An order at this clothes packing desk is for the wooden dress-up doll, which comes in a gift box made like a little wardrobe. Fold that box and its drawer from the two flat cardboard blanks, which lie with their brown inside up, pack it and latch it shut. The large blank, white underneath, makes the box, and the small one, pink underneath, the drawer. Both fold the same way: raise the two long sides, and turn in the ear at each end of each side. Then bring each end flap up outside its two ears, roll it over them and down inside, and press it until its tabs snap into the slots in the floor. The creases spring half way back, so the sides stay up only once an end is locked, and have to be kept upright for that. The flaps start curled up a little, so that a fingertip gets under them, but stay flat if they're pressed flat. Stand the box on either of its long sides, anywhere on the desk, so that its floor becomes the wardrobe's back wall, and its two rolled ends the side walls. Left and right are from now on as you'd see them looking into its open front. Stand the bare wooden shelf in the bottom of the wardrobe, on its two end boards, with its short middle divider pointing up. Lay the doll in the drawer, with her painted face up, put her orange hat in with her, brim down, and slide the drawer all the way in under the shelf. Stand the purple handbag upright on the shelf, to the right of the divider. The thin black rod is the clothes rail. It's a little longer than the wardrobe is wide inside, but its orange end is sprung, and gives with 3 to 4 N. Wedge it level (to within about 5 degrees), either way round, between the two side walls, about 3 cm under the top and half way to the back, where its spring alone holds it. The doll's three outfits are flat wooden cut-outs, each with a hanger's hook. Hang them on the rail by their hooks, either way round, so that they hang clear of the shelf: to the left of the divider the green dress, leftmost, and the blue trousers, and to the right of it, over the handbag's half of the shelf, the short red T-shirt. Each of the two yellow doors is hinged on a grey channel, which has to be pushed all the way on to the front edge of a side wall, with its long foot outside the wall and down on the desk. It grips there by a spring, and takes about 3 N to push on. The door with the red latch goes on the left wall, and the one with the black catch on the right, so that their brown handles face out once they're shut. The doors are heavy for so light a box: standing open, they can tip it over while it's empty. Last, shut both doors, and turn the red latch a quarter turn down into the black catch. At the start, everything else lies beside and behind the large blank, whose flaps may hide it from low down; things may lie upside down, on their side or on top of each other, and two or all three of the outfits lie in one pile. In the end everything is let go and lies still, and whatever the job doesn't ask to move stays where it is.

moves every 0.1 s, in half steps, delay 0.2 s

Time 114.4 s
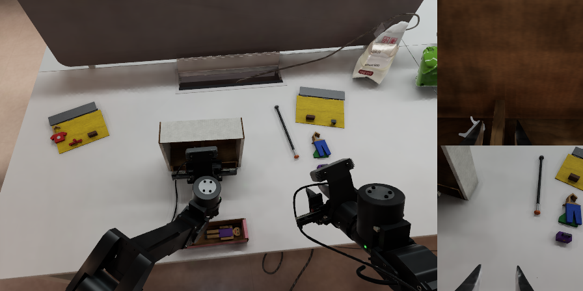C560 R548651310472565571593501536026 L486675352490520597599500510025

L500506500
hold
hold
hold
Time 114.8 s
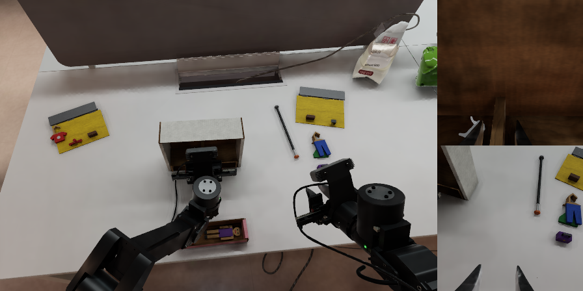C560 R548651310472565571593501536026 L485676351490521597600500510025

R465524481496506500500 L502490472
R431550462492514499500 L502480446
R414568451492520501504 L507470420
R422568453496524500500 L505468410
R423564456504526502505 L469464419496500502500
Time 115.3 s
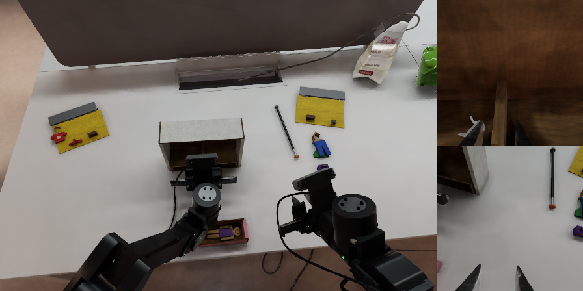C560 R539657305474567569594501534027 L486676344491524597600503508025

R421562457508524503500 L435456432488504505500
R421562457514524505500 L410448444483506507500
R421560457518522505500 L406456446477508508500
R458534474514516505500 L408462444473510508500
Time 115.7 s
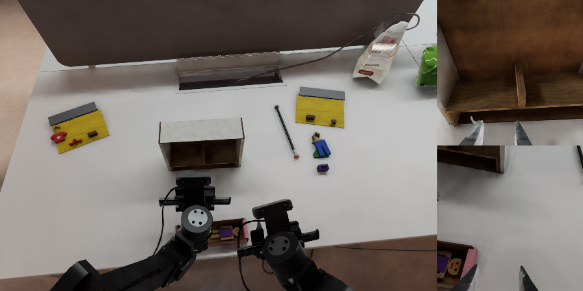C560 R522670295483567573597500523032 L479669329493528596600506506025

R492508495508512505500 L411464440473512506500
R509494507506508502500 L411468438472514504500
R508500503 L411470438472514502500
R506502500 L411472438470512500500
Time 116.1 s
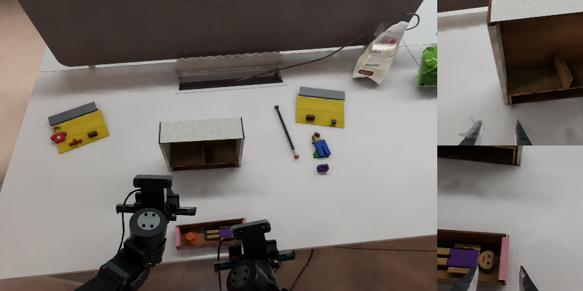C560 R513676291487561578599501516032 L460660318497542591600509499025

R508504499 L409474436470512498500
R508504499 L411474434470512496500
R504502498 L413470435471512492500
L451484458480510494500
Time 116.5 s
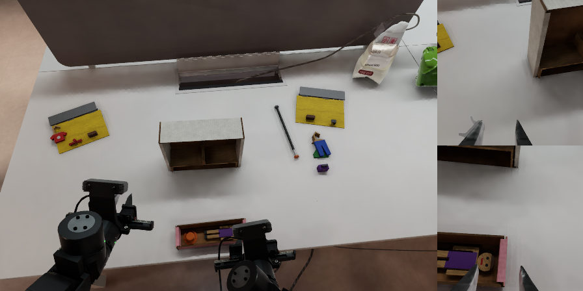C560 R514675291487560579599501515032 L442653307503556583600506492025

L490500479490508497500
L509508493496506500500
hold
hold
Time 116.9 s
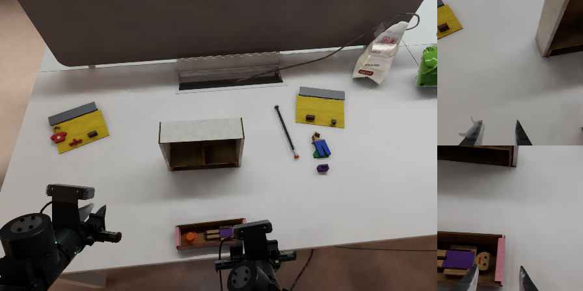C560 R514676291488560579599500515032 L433650300508564576599501488025

hold
R499516512
R498530524
R493536532
R489536531
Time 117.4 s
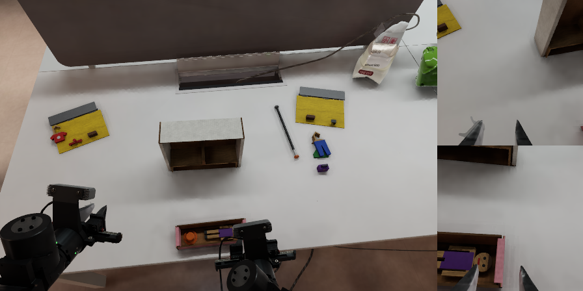C560 R515677293489561579599500514032 L433650300509564576599501488025

R488526527
R488516525
R489504515
R491500507
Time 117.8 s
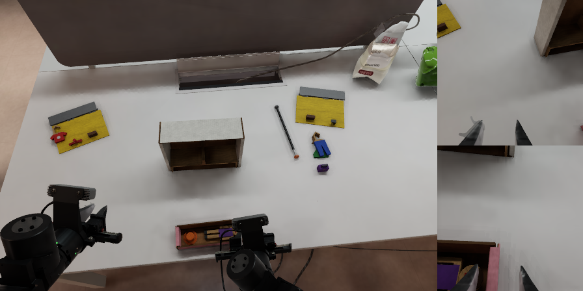C560 R515685297490561578599499513032 L434650300509564576599501488025

R494498503500498502468
R494498503500498502468
R494498501500498502482
R496500502500498502493
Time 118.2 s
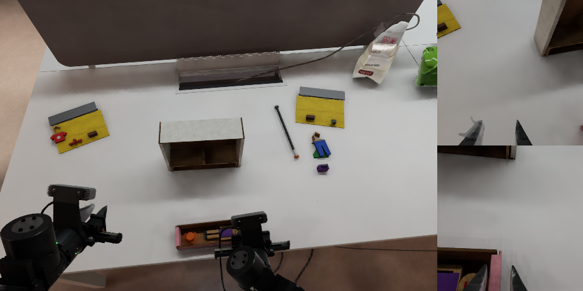C560 R514685299489561579599500513018 L434650300509564576599501488025

R496500502500498500493
R496500502500498500493
R495476510
R496452522500500502493
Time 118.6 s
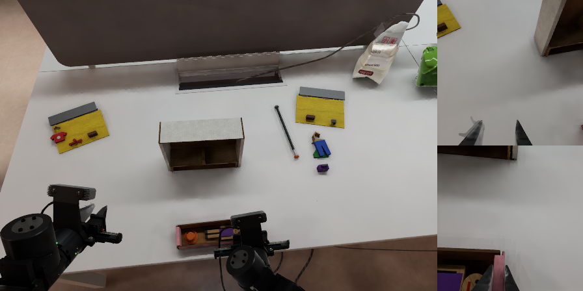C560 R514685299489561579599500514008 L434650300509564576599501488025

R495464558500504500493
R493492588
R494514600498504498493
R491514604
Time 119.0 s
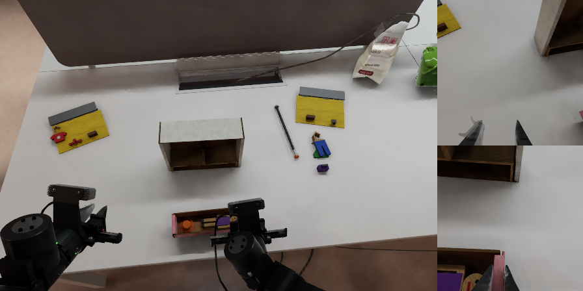C560 R511679307488560579599502513008 L434650300509564576599501488025

R485510603500502498493
R487510603
R495508560
R498504520
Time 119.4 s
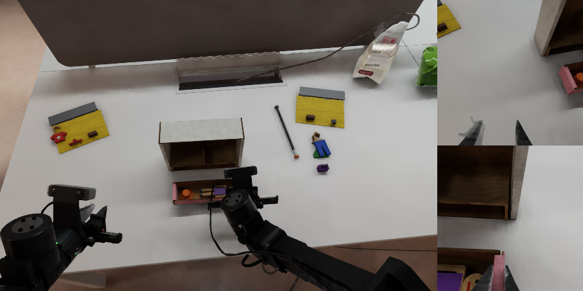C560 R510682328491561579599501510008 L434650300509564576599501488025

R496500500
R496498500
hold
hold
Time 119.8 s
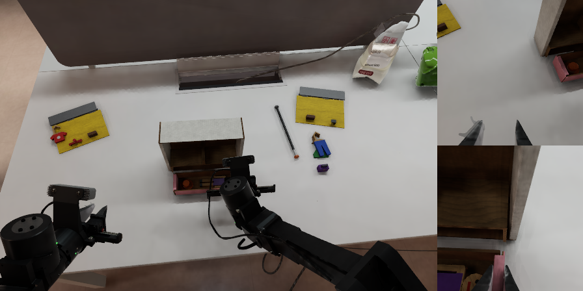C560 R510683333491561579599500510008 L434650300509564576599501488025

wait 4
R496498506
R491498511
R489498515500502500493
R491502515
R497502518
R501502518
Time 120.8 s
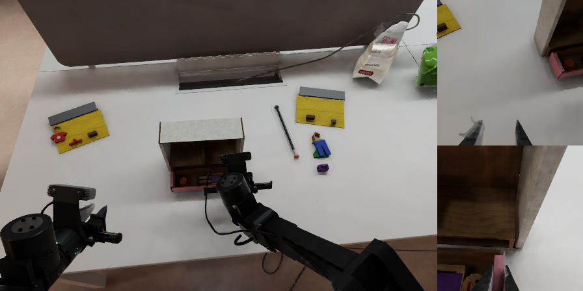C560 R507682335491561579599501511008 L434650300509564576599501488025

R504502520
R502504520
R503510512
R503516506
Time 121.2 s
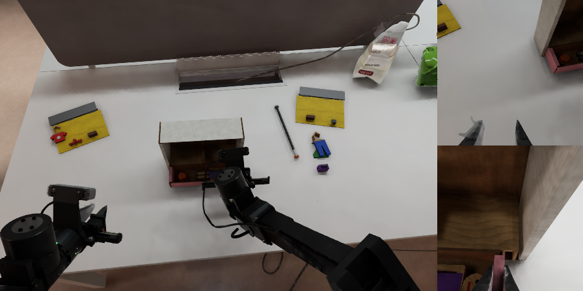C560 R507683339492561579599501510008 L434650300509564576599501488025

R503512510502496500493
R501502518502490502493
R511502515502492500493
R517502507
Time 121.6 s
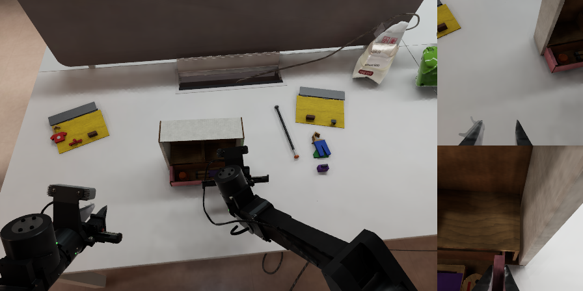C560 R506684340490561579599501512008 L434650300509564576599501488025

R514502501
R510502499
R508502501498508500493
R508502501498514500493
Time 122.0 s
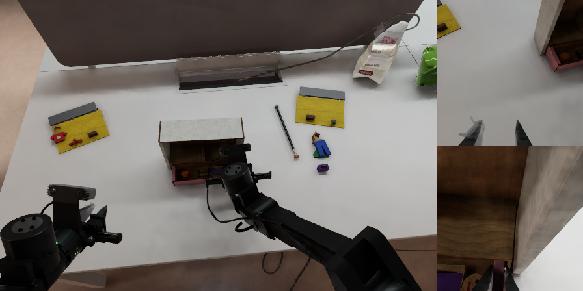C560 R508684342488560579599501515008 L434650300509564576599501488025

R508502501498512500493
R504504500500506500493
R504502500500504500514
R506502500500504500507
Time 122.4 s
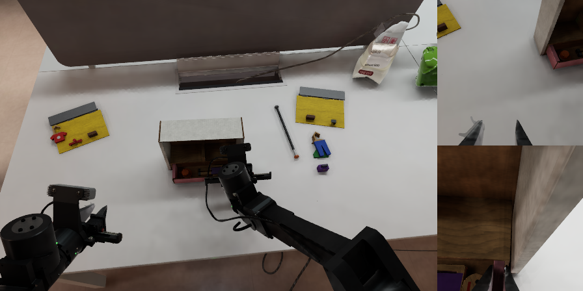C560 R508684342491561579599500511008 L434650300509564576599501488025

R506502500
R504502500
hold
hold
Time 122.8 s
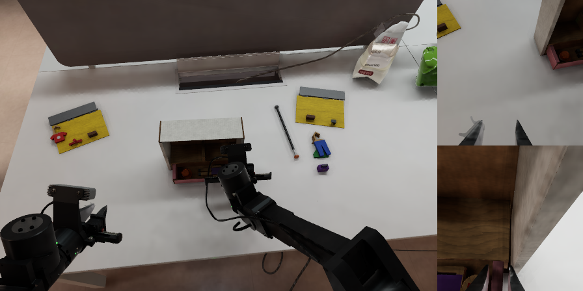C560 R509684342492561579600501509015 L434650300509564576599501488025

hold
R499480468
R495458437502500500500
R465462435510498501523
R440480451516498503523
R458500472510500503513
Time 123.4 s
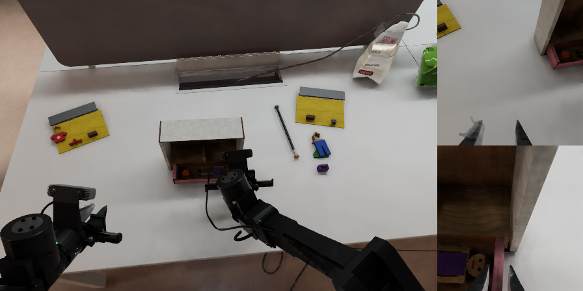C560 R508681335493560579600499509020 L434650300509564576599501488025

R464502479510500503523
R465502481512502503522
R458502478512500503511
R469502483508498503500
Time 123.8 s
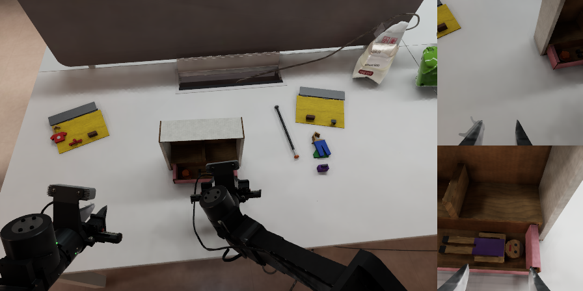C560 R500680330492554584600499509053 L434650300509564576599501488025

R481498490506500502521
R481498492506502502521
R477500488506500500512
R477498490506498502500
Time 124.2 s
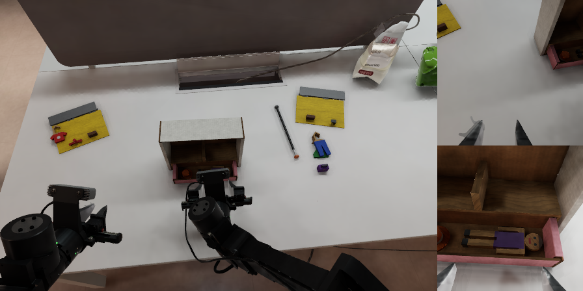C560 R494680327492551586600499510073 L434650300509564576599501488025

R482496495506500502500
R484496495506500502500
R483496493
R483496493506500502500
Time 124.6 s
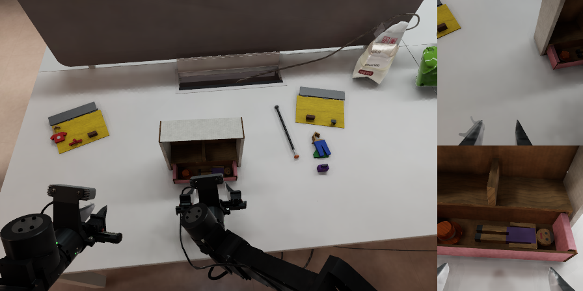C560 R491681325492549587600499510080 L434650300509564576599501488025

R486496495
R492496497
R496496500
R496496502
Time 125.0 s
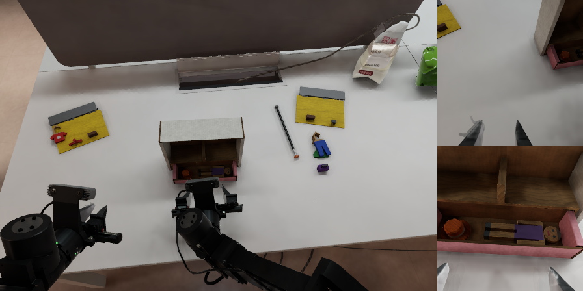C560 R489681324492547588600499510080 L434650300509564576599501488025

R496496500
R496498500
hold
hold
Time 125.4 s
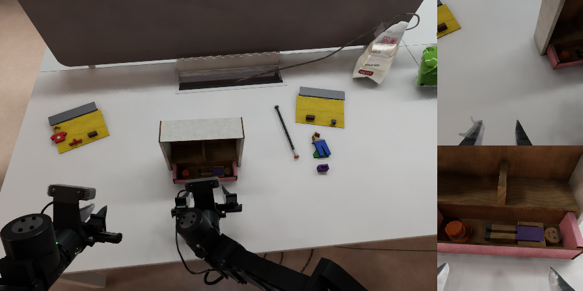C560 R488681324492546588600499510080 L434650300509564576599501488025

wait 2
R498520522
R496540544
R500544546
R500522548
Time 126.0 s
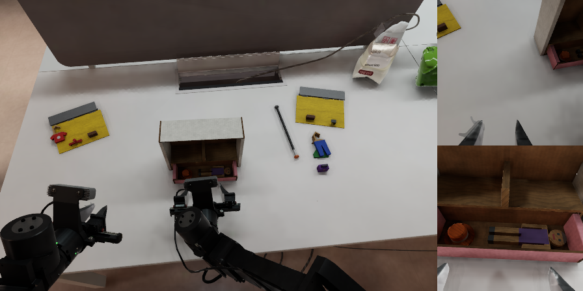C560 R487683326492545589600500509080 L434650300509564576599501488025

R494500548
R493496538
R498504528
R498508524496496496500
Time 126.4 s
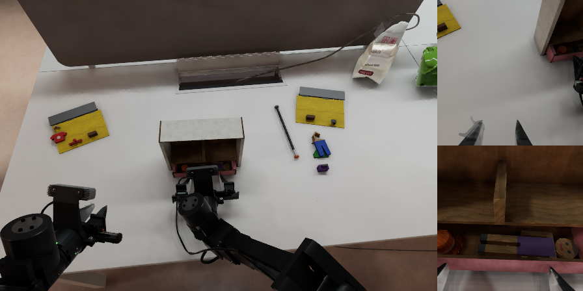C560 R487686336492545589600502508080 L434650300509564576599501488025

R498506522496496496500
R500504520
R501504516
R499506508
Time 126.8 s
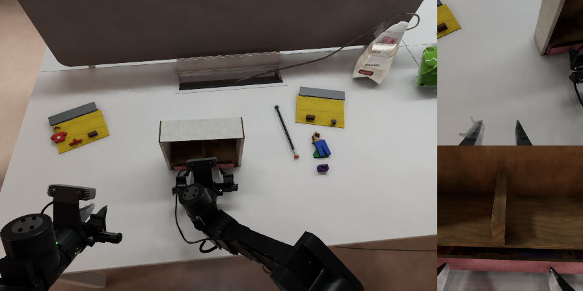C560 R487686341492545589600501509080 L434650300509564576599501488025

R499506508
R499504512
R501504516
R501504510
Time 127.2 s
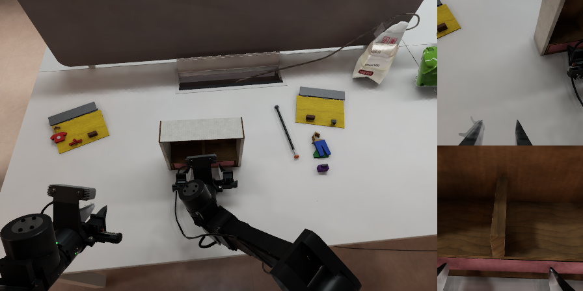C560 R487686343492545589600501509080 L434650300509564576599501488025

R500504504
R500504500
R500504500
R500504500
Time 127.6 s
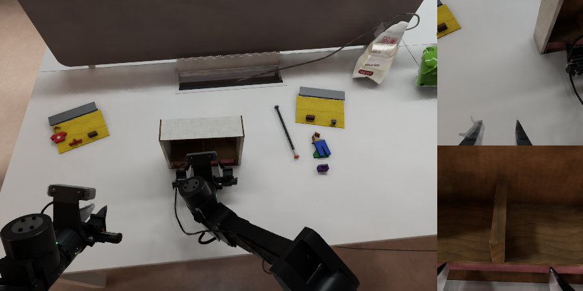C560 R487687344492546589600501509080 L434650300509564576599501488025

R500504500
hold
hold
hold
hold
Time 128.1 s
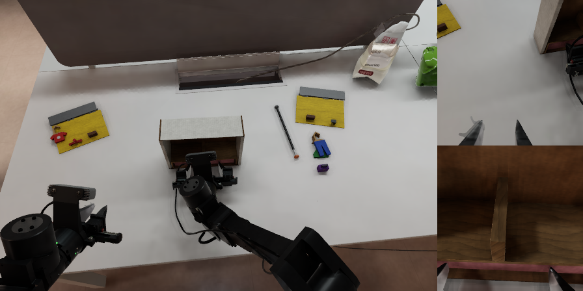C560 R487687344492546588600500510080 L434650300509564576599501488025

R505492460
R508482422
R546474434
R581470469503502508500
R620480500503504508493
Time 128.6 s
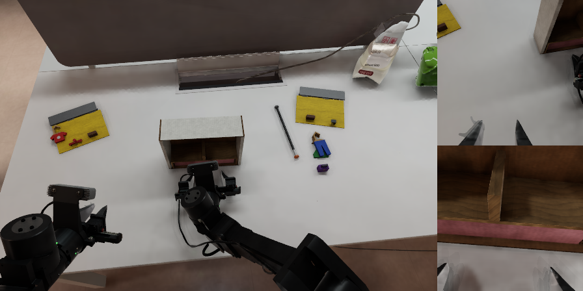C560 R489688335491549587599497512080 L434650300509564576599501488025

R628486505501502508493
R620486502503498506492
R616484502505496506495
R618484502508496505494
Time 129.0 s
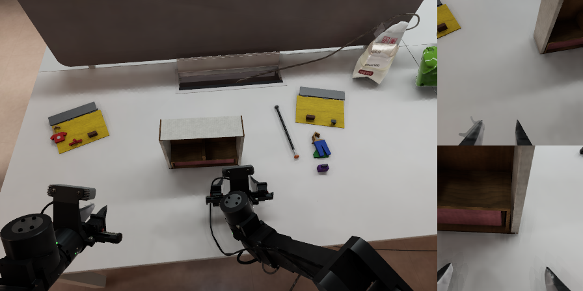C560 R512686333492549587600501509073 L434650300509564576599501488025

R620484502510496503500
R618486502510496501494
R618486504510496501495
R618484502512494499494
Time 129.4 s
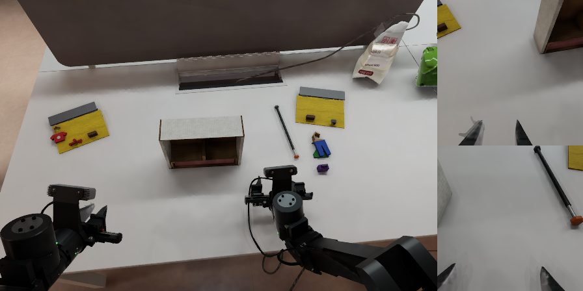C560 R537685333491548587600503509065 L434650300509564576599501488025

R618484502514494499500
R616486500514494497494
R616486500514494495495
R566490499510494497500
